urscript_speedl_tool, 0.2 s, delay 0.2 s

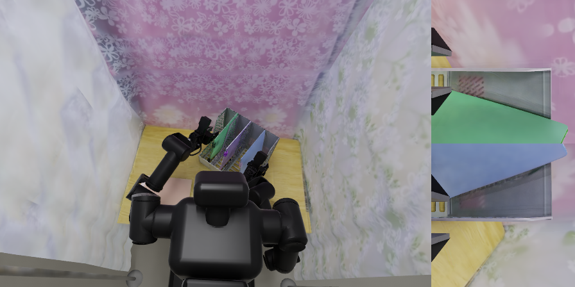R 263 1083 534, 52 54 66, 78 0 -62, 37. L 13 1083 726, 53 52 67, 79 0 -62, 37. Camera 1268, 2 86 51, 100 -2 0

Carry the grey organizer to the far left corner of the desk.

speedl(in_tool([0.004, 0.002, 0.026, 0.00, 0.00, 0.00]), a=5) # right
rq_move(255) # right
speedl(in_tool([0.004, 0.004, 0.035, -0.01, 0.01, -0.01]), a=5) # left
rq_move(255) # left
